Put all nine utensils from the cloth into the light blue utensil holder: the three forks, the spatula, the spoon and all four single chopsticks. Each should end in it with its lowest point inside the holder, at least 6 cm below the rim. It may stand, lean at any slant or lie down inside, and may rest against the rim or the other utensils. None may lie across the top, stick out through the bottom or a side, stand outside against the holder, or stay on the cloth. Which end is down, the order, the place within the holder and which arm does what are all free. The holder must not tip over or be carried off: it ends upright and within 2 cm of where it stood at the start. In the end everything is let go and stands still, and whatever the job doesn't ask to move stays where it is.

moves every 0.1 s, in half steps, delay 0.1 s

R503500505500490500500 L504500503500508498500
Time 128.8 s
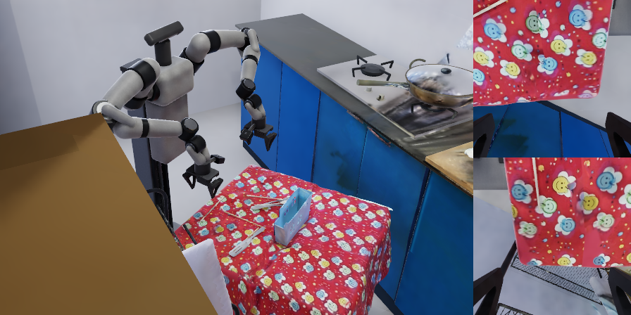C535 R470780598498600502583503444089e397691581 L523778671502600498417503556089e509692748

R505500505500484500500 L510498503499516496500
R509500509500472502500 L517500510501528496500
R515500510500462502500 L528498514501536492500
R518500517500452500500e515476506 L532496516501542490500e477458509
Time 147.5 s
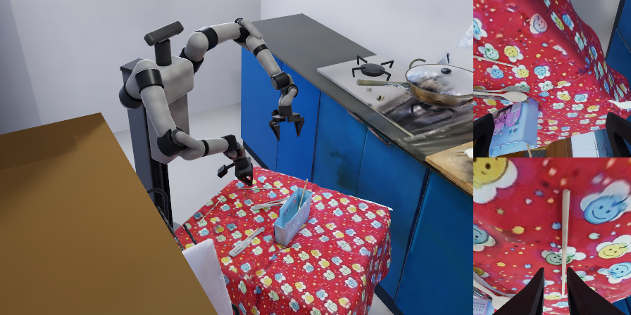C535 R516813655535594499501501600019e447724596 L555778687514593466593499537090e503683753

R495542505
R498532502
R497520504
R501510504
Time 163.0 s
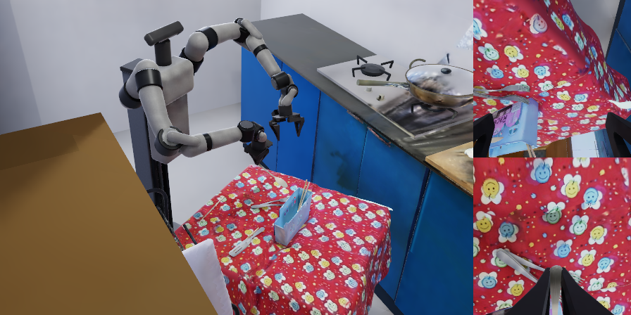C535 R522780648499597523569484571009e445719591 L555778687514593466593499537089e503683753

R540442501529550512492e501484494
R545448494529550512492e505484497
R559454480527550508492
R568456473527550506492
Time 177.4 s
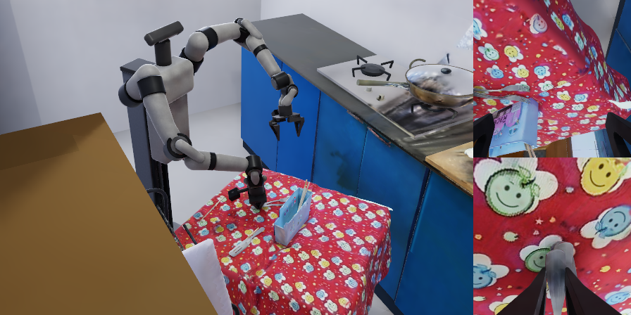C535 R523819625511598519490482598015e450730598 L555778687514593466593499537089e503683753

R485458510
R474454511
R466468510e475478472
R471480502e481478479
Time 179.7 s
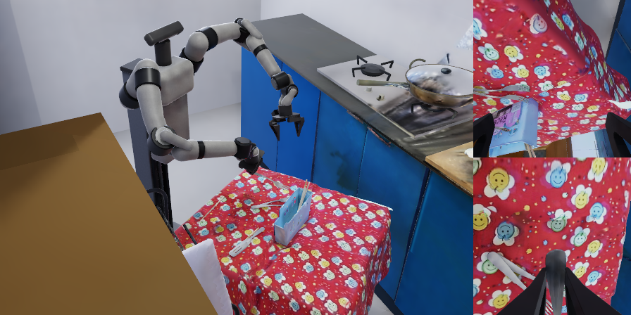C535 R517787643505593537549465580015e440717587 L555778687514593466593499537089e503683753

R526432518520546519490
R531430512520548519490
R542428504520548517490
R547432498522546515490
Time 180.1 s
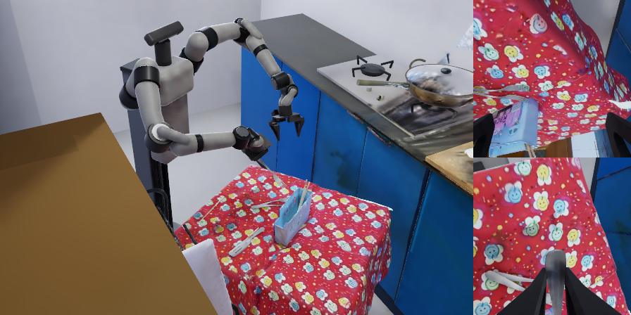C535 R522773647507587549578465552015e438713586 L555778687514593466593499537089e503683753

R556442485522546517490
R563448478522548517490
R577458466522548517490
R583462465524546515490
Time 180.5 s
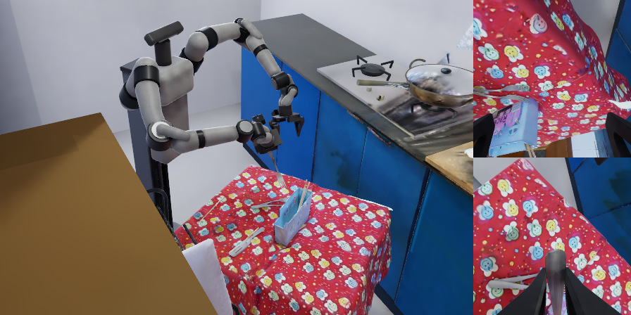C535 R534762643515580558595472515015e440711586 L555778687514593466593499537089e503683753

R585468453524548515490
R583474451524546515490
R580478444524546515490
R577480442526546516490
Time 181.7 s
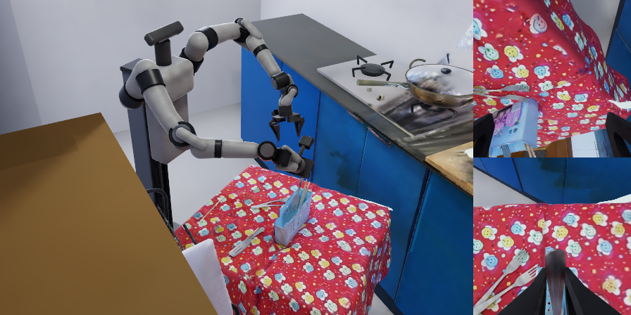C535 R564770617538567564586501449015e456719598 L555778687514593466593499537089e503683753

R507576507
R507562507
R509542507
R507532507
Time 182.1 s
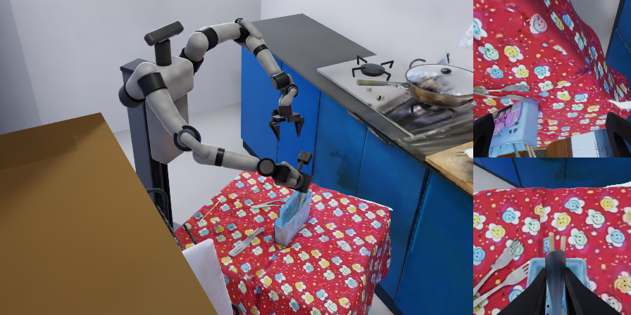C535 R564785616538567564586501449015e459725602 L555778687514593466593499537089e503683753

R507518507501502496514
R505506507500502498512
R505500505500502498510
R506500503
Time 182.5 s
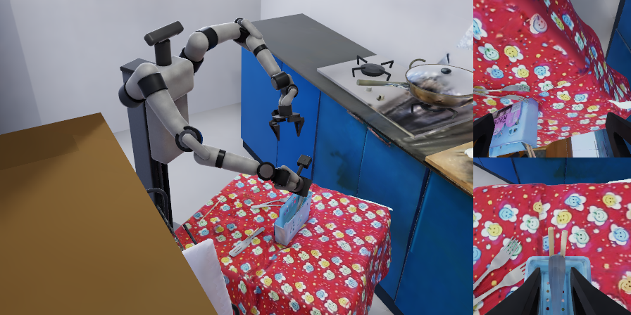C535 R564788617538566564586501448025e460726604 L555778687514593466593499537089e503683753

R506500501
R506502501
R503502505
hold
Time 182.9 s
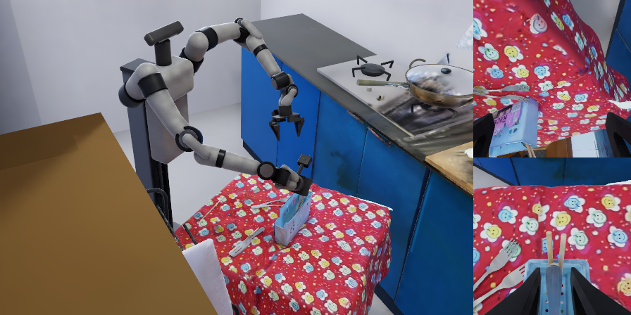C535 R565788617539566564585500448025e460726604 L555778687514593466593499537089e503683753

hold
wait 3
R494488487498498498500
R485474476
R475474472494490497495
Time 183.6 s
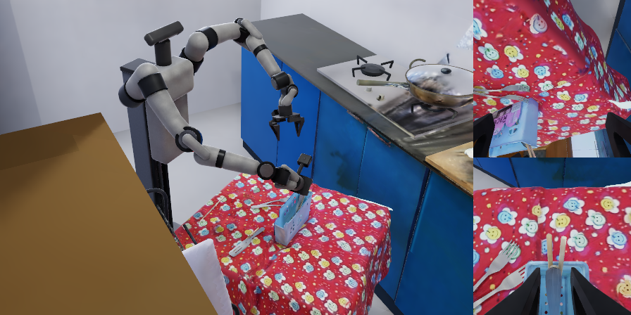C535 R565786617540565565586499448025e460726603 L555778687514593466593499537089e503683753

R471486474488484498495
R473492492483474494500
R475496509477464489500
R470502512473458488500
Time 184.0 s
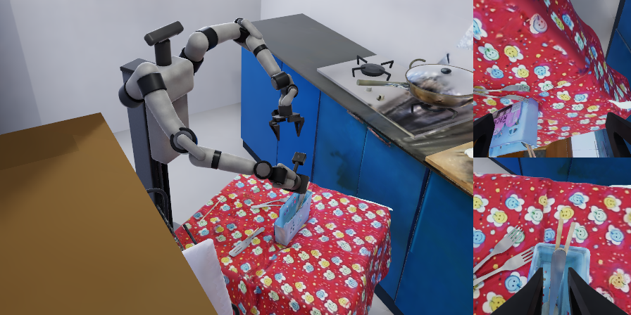C535 R560784615534570563592488463021e456725599 L555778687514593466593499537089e503683753

R468504510469456488500
R468502510469454488500
R468502510469452488500
R466504510470454486500
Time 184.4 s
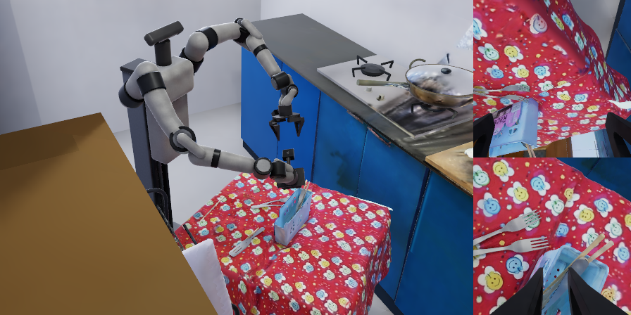C535 R555785618524578557597475494021e456723598 L555778687514593466593499537089e503683753

R467504508470454486500
R469504506470454486500
R473502504468456484500
R475504509470456482500
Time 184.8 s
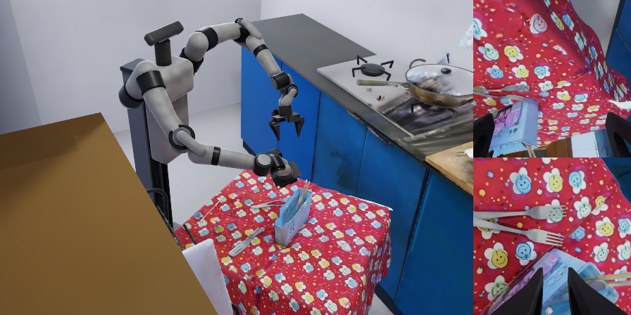C535 R548787621515588546589468532021e455722597 L555778687514593466593499537089e503683753

R475506507470454482500
R475514503470456484500
R479518503470456482500
R481524504472454482500
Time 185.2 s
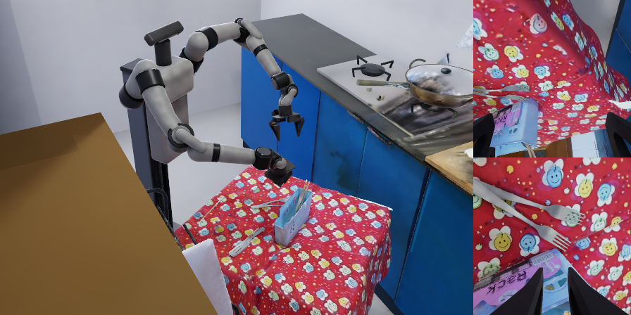C535 R544790624514594531569468565021e454720597 L555778687514593466593499537089e503683753

R481528504472454484500
R483528506472456482500
R482528512474454480500
R481532506472454482500
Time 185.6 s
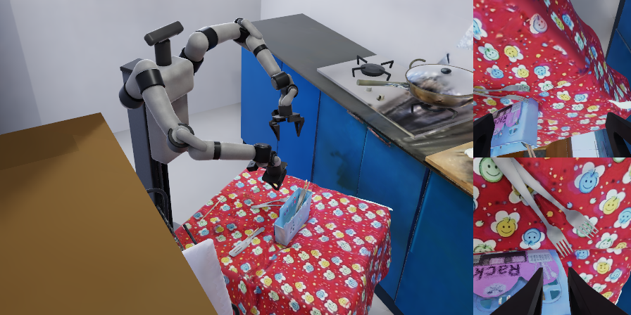C535 R541795625520596517538476589021e453720597 L555778687514593466593499537089e503683753

R474540500472456484500
R477534507476460485500
R481530506478462485500
R484530500481470489500
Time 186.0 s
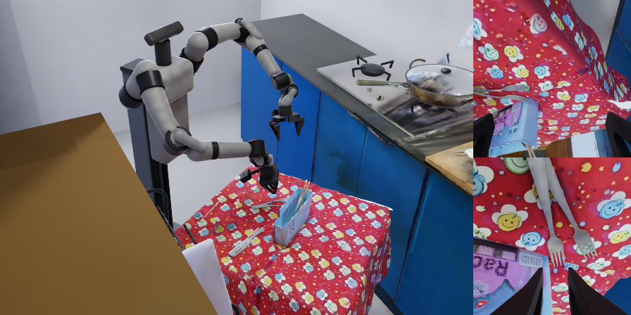C535 R537801627529595506506492599021e451723596 L555778687514593466593499537089e503683753

R486530500487478492500
R494532499493488495500
R494538499496494497500
R496526497
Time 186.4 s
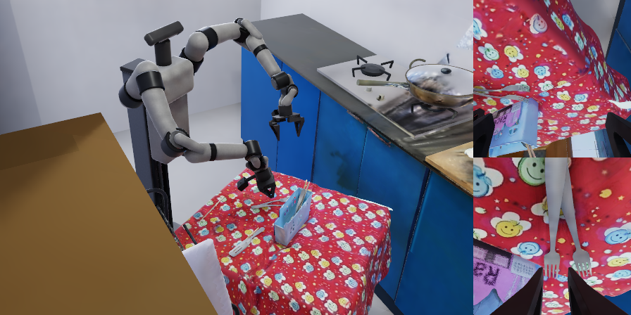C535 R535807626534594503491500600021e450725596 L555778687514593466593499537089e503683753

R497510504
R503498505
R504498503
hold
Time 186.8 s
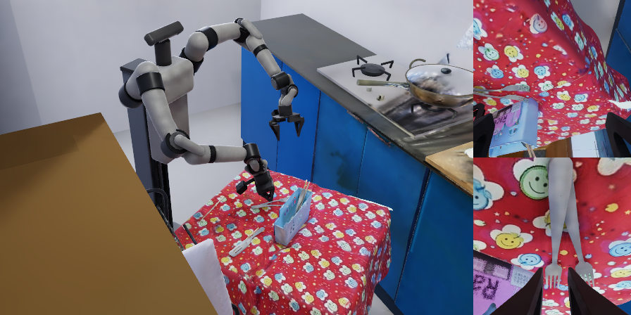C535 R535810626533594503491501600021e449726596 L555778687514593466593499537089e503683753

hold
hold
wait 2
R502518498
R504538499500502500500
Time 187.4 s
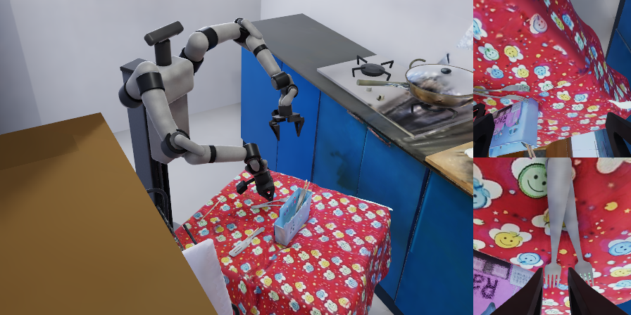C535 R535810626534594502491501600021e450726597 L555778687514593466593499537089e503683753

R502546500
R497546508
R499532506
R499520506
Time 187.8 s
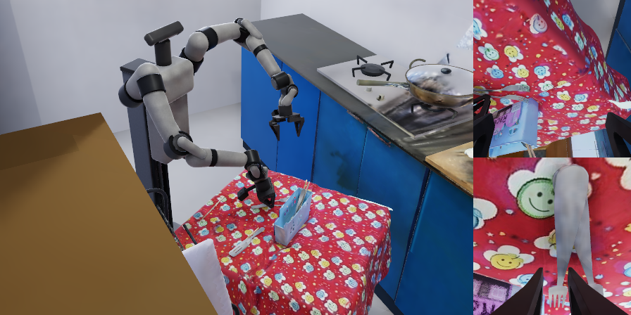C535 R536818625534594502492501600021e451729599 L555778687514593466593499537089e503683753

R499512504
R499510504
R497508504500500500480
R498506502500500500480
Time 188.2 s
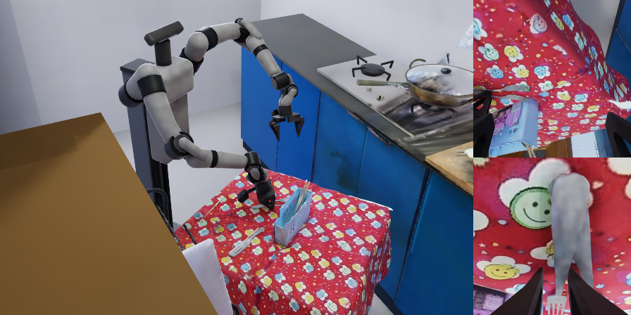C535 R536820627534594503491500600009e452730601 L555778687514593466593499537089e503683753

R497506495500502502493
R497506495498502502493
R497506495498502502493
R488494502
R477486509
R472468512
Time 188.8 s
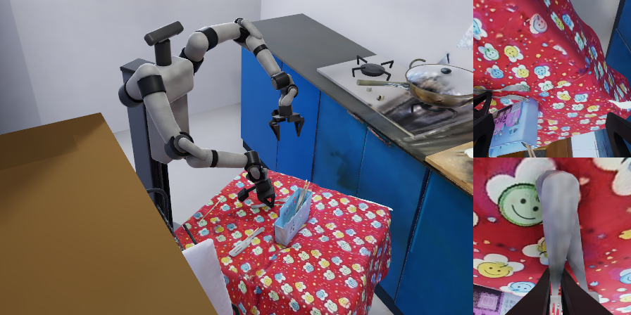C535 R536819628534594503492500600008e451730600 L555778687514593466593499537089e503683753

R470460500
R475466495
R485470492
R487488490e495482489
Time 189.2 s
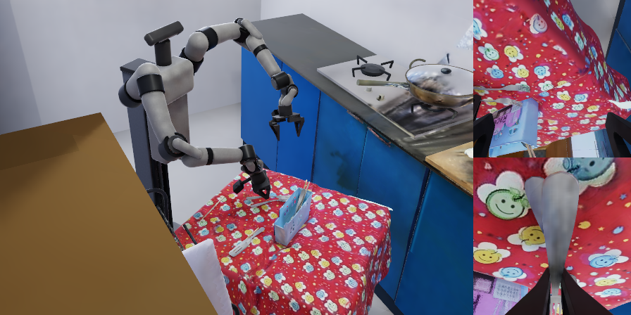C535 R531812632534594504492499600008e447729596 L555778687514593466593499537089e503683753

R493498489e499486494
R497498490
R499498490
R501498490
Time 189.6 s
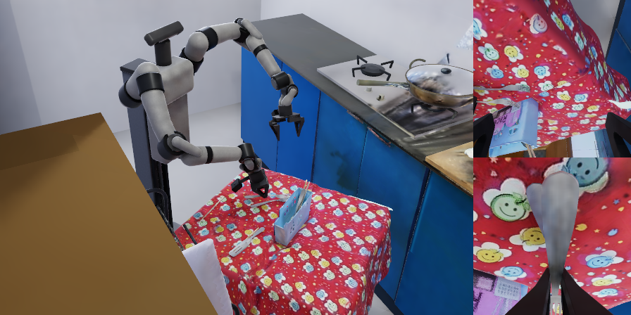C535 R530812632533594504491499600008e447727595 L555778687514593466593499537089e503683753

R499498490
R499500492
R499500494
hold
hold
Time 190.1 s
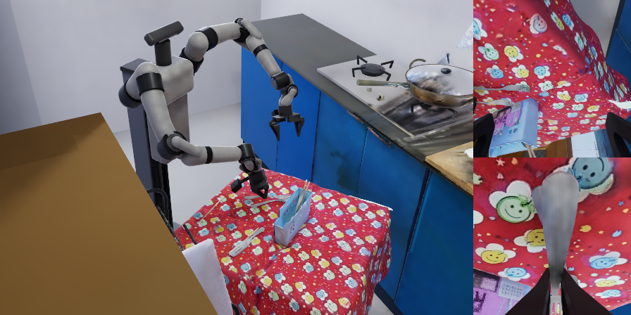C535 R529812631533594503492500600008e447727595 L555778687514593466593499537089e503683753

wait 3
R497490504506508503493
R495482507509514505493
R494470511515526510493
R488464515518534515493
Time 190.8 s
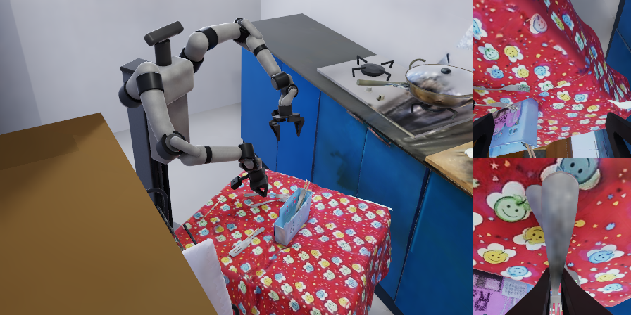C535 R529809632530595504500495600008e446726594 L555778687514593466593499537089e503683753

R492452517522540515493
R490448515526544518493
R496444512528546518493
R501442508526546518493
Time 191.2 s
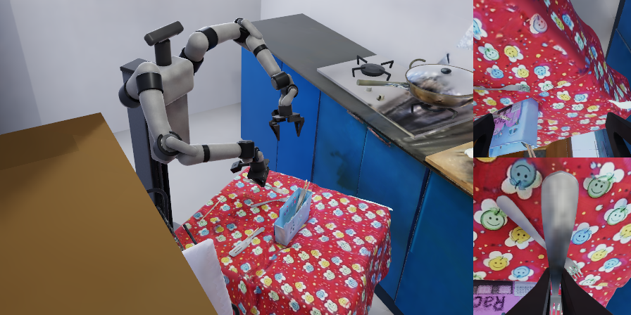C535 R527799636521597514531480593008e443725591 L555778687514593466593499537089e503683753

R505438505524546517493
R507438505526546516493
R512438500526546516493
R513440494526546518493
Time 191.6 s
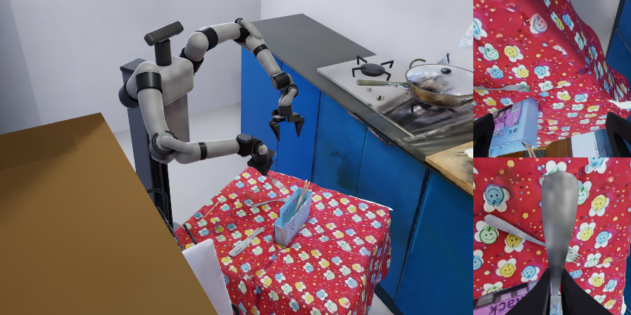C535 R528786637515595526564470571008e440722589 L555778687514593466593499537089e503683753

R517440490526546516493
R520442487528544516493
R527450477528544516493
R534456472528546516493
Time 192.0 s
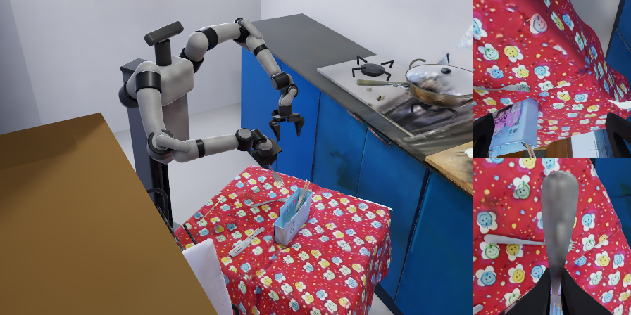C535 R534772634515590542588469535008e439721587 L555778687514593466593499537089e503683753

R541468465528546516493
R550476456528546516493
R555480453530546516493
R554482457530544514493
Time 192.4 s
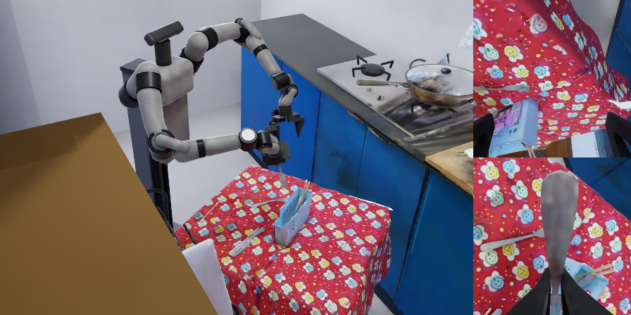C535 R542766625521584551597475501008e440721587 L555778687514593466593499537089e503683753

R553486449530546514493
R552488446530546514493
R547494450527540512493
R542496457525534509493
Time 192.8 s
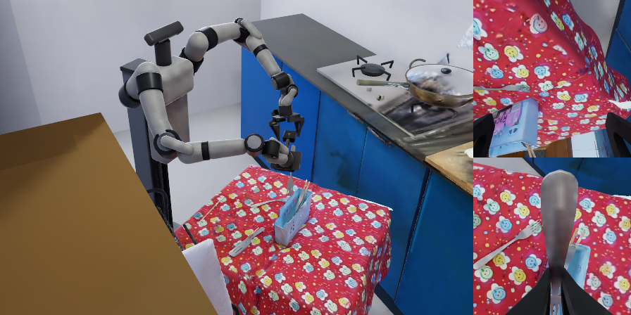C535 R553762610532574558592491461008e446722590 L555778687514593466593499537089e503683753

R532516470519526507493
R523536479514518504493e520508515
R513572496508510503493
R508592501
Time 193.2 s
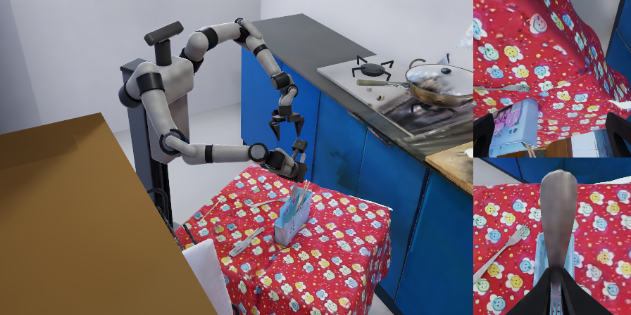C535 R557767605537570561586499449008e450723593 L555778687514593466593499537089e503683753

R507600509
R505600509
R507580507
R507564511
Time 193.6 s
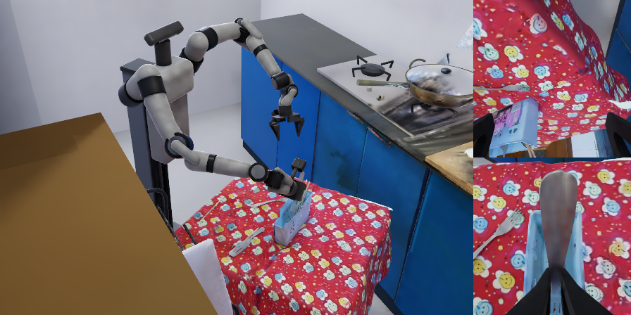C535 R557786604536570561585501448008e453729597 L555778687514593466593499537089e503683753

R509544511
R509534509
R509518507501500496514
R507506507500500498512
